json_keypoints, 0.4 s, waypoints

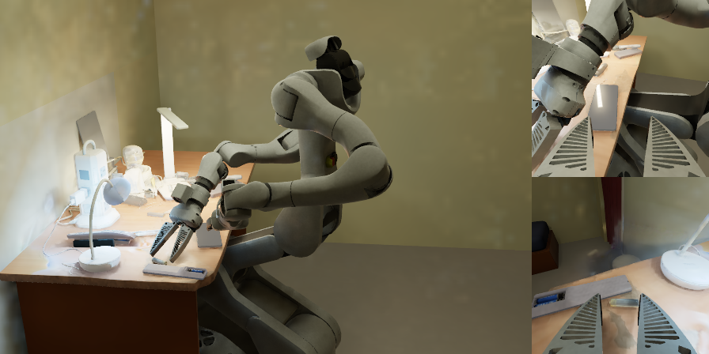R 77 340 29, 3 82 -58, 100 -4 0, 64. L -54 198 92, 50 -64 -58, -79 -61 0, 93. Base. Camera -890 1518 818, 44 -83 -34, -88 -47 0
{"right": {"points": [73.7, 242.0, 98.1, 35.7, 341.4, 28.7, 119.3, 338.2, 28.8]}, "left": {"points": [-114.0, 275.5, 160.7, -98.3, 163.3, 91.7, -9.1, 232.8, 91.7]}, "base": [0.0, 0.0, 0.000]}

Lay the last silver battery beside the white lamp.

{"right": {"points": [87.5, 220.0, 132.0, 53.2, 321.3, 62.8, 138.6, 314.6, 63.6]}, "left": {"points": [-114.0, 275.5, 160.8, -98.4, 163.0, 91.7, -8.5, 233.4, 91.8]}}
